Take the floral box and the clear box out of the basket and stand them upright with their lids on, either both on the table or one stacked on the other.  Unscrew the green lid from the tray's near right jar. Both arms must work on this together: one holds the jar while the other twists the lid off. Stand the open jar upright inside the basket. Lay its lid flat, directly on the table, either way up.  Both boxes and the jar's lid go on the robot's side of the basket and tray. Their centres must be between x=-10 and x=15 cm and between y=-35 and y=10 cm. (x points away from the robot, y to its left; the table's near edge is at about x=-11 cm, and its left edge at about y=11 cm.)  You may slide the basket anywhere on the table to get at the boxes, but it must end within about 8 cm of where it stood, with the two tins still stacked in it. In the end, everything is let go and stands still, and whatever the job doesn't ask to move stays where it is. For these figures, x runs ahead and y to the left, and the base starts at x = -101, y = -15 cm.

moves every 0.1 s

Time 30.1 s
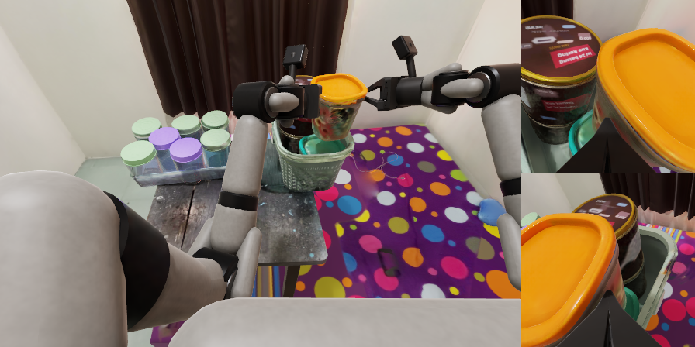C546 R558582394438543565578526557000e594582282 L529584391552543574585473456000e480596287

R488499495499497503500 L509491497501503498500
R488498495499497503500 L509492497501503498500
R488498496499497503500 L509492497501503498500
R488498496500497503500 L509492497501503498500
R488499495499497503500 L509492497501503498500
R488498495499497503500 L509492497501503498500
R487497496500497503500 L509492497501503498500
R487497496500497503500 L509492497500503498500
R488497496500497503500 L509492497500503498500
R488497496500497503500 L509491497501503498500
R474497488500496503500 L496491490501505498500
R461497481499495503500 L483492483501507498500
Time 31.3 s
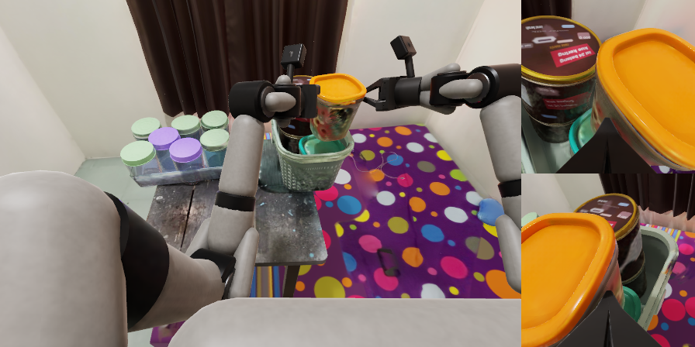C546 R555581392438543566578525557000e593583282 L526583389554542573584473454000e479597287

R452498477499493504500 L474494480500508498500
R466500484499494503500 L488497486500506498500
R467500483499495503500 L489497485500507498500
R462498480499495503500 L484494481500509498500
